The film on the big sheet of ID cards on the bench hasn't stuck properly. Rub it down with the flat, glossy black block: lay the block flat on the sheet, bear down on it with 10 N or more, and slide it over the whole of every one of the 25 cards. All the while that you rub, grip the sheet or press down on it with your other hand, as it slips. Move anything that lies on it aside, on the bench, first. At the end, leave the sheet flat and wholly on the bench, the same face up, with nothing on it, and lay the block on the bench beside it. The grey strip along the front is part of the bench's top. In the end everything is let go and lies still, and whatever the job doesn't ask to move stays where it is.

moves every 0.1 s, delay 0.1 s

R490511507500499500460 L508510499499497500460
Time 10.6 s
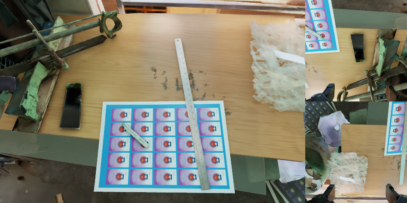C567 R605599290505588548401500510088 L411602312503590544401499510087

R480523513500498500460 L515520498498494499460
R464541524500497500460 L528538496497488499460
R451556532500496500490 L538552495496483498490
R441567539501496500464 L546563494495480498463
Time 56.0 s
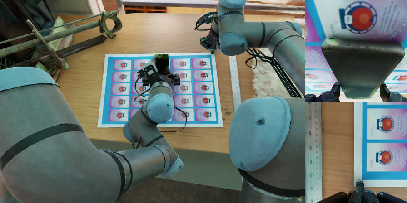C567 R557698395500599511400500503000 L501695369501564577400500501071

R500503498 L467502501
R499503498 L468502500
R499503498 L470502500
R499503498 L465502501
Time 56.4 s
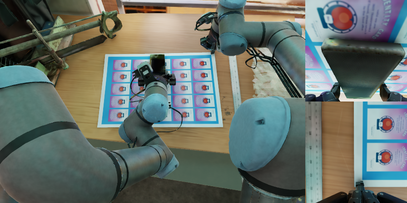C567 R557698395500599511400500503000 L496695369501564577400500501071

R500503498 L466502501
R500503498 L463502501
R500503498 L465502501
R500503498 L472502500
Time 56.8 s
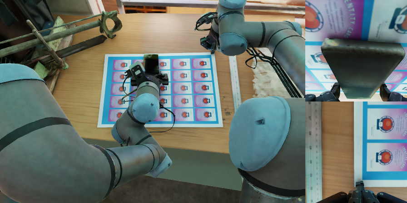C567 R557698395500599511400500503000 L489695370501564577400500501071

R500503498 L475501500
R500503498 L473501500
R499503498 L472501500
R499503498 L472501500
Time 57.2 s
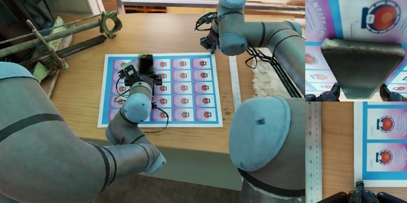C567 R557698395500599511400500503000 L484695370501564577400500501071

R499503498 L470501501
R500503498 L465501501
R500503498 L466501501
R500503498 L473501500
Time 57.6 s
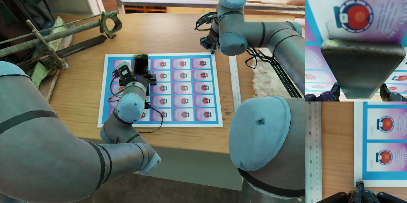C567 R557698395500599511400500503000 L478695370501564577400500501071

R500503498 L473501500
R500503498 L467501501
R500503498 L468501501
R499503498 L470501501
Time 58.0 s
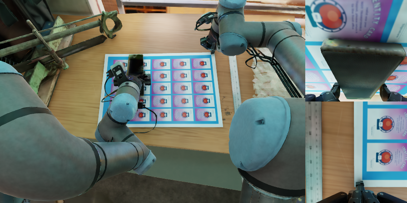C567 R557698395500599511400500503000 L473695370501564577400500501071

R499503498 L472501500
R500503498 L473501500
R500503498 L474501500
R500503498 L477501500
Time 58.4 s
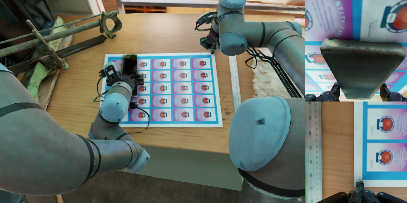C567 R557698395500599511400500503000 L466695370501564577400500501071

R500503498 L478501500
R500503498 L474501500
R500503498 L476501500
R499503498 L480501500
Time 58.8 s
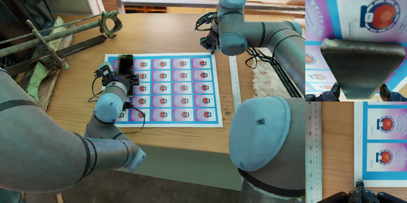C567 R557698395500599511400500503000 L462695371501564577400500501071

R499503498 L483501500
R499503498 L485501500
R500503498 L486500500
R500503498 L487500500
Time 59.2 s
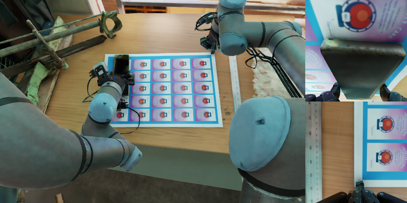C567 R557698395500599511400500503000 L458695371501564577400500501071

R500503498 L488500500
R500503498 L490500500
R500503498 L491500500
R500503498 L492500500
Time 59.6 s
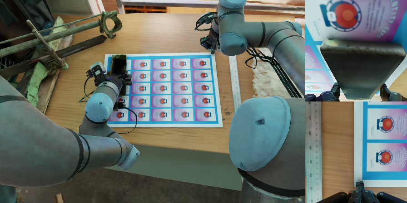C567 R557698395500599511400500503000 L455695371501564577400500501071

R499503498 L492501500
R499503498 L493501500
R499503498 L494501500
R500503498 L494501500
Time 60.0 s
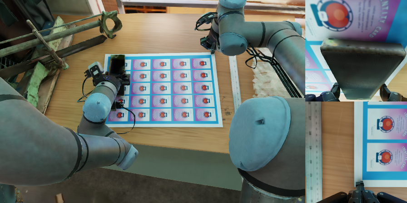C567 R557698395500599511400500503000 L453695371501564577400500501071

R500503498 L495501500
R500503498 L495501500
R500503498 L495501500
R500503498 L495502500
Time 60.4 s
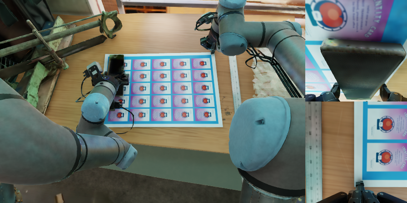C567 R557698395500599511400500503000 L452695371501564577400500501071

R500503498 L494502500
R499503498 L494502500
R499503498 L494502499
R499503498 L495502499
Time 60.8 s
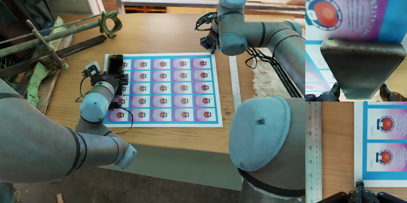C567 R557698395500599511400500503000 L451695371501564577400500501071

R500503498 L496503499
R500503498 L497503499
R500503498 L497503499
R500503498 L497503499
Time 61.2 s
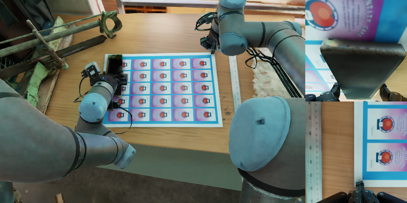C567 R557698395500599511400500503000 L451695371501564577400500501071

R500503498 L498503499
R500503498 L498503499
R499503498 L498503499
R499503498 L498502499
R500503498 L498502499
R500503498 L498502499
R500503498 L498502499
R500503498 L498502499
R500503498 L498502499
R500503498 L497489498
R499503498 L495476496
R499503498 L479473480
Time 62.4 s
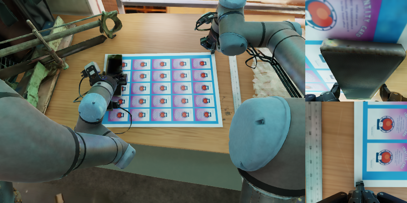C567 R557698395500599511400500503000 L450695371501564577400500501071

R500503498 L465471466
R500487497 L450479451500499501490
R500470496 L440486441
R502445490 L434491436
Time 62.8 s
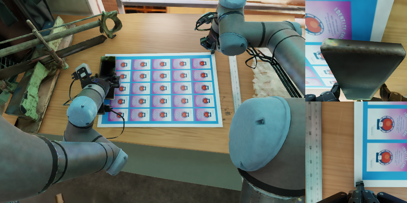C567 R557698395500599510400500503000 L443690364500565576400499501071

R503420486 L431494433
R505414482 L437499439
R506417479 L445504446
R505438483 L461513462
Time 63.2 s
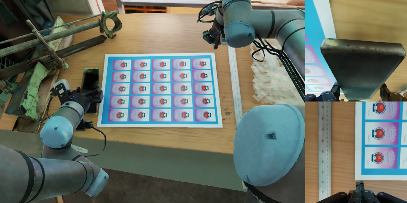C567 R557683392500600510400500503000 L427689348499565576400499500071

R503459488 L475521475
R502476493 L486521486
R501487496 L493518493
R501493498 L497512497
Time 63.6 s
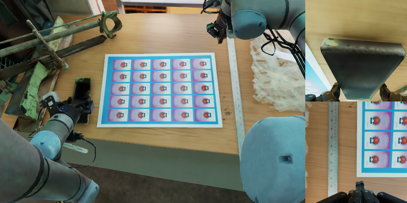C567 R558672389501600510400500503000 L420693341499565576400499500071

R500496499 L498507499
R500497499 L499503500
hold
hold
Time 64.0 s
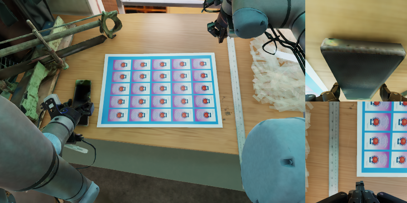C567 R558670388501600510400500503000 L419695340499565576400499500071

hold
R500501500500500500540 L500499500500500500517
R500501501500500500540 L500499500500500500517
R500501501500500500540 L501499500500500500517
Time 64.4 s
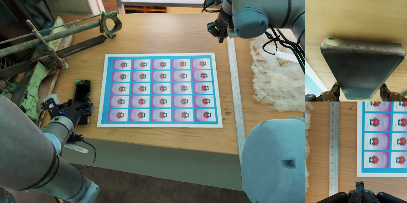C567 R558670388500600510400500503000 L419695340499565576400499500071

R500501501500500500540 L501499500500500500517
R500501501500500500540 L501484500500500500517
R500501501500500500540 L500470500500500500506
R500501501500500500540 L500446500
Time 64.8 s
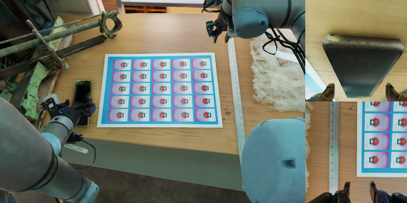C567 R558670388500599510400500503039 L419694341499565576400499500088

R500501500500500500540 L499427499
R500501500500500500540 L499423499
R500500500500500500532 L499425498
R500500500500500500517 L499444498
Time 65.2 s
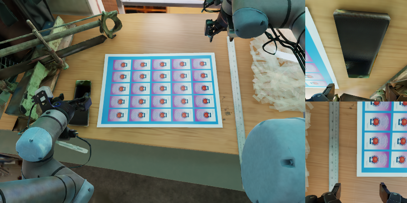C567 R558670388501599510400500503075 L419679341499565576400499500088

R500500500499500500508 L499463498
R500500500500500500505 L499480499
L499490499
L500496500
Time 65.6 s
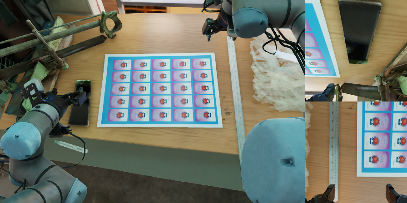C567 R558670388500600510400500503088 L419668340499565576400499500088

hold
hold
hold
hold
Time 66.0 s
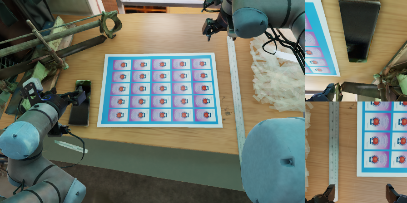C567 R558670388500600510400500503088 L419667340499565576400499500088

hold
hold
hold
hold
hold
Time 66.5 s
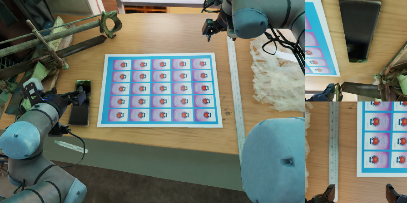C567 R558671388500600510400500503088 L419668340499565576400499500088

hold
hold
hold
hold
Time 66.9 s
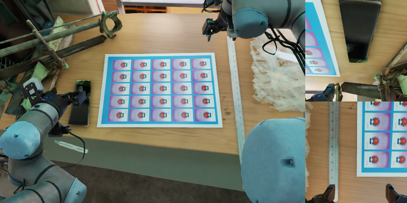C567 R558670388500599510400500503088 L419668340499565576400499500088

hold
hold
hold
hold
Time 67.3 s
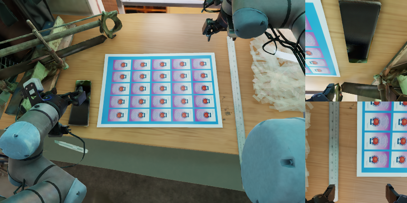C567 R558670388501599510400500503088 L419668340499565576400499500088

hold
hold
hold
hold
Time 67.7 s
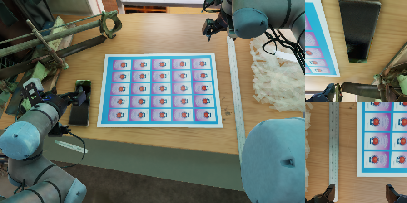C567 R558670388500599510400500503088 L419668340499565576400499500088

done
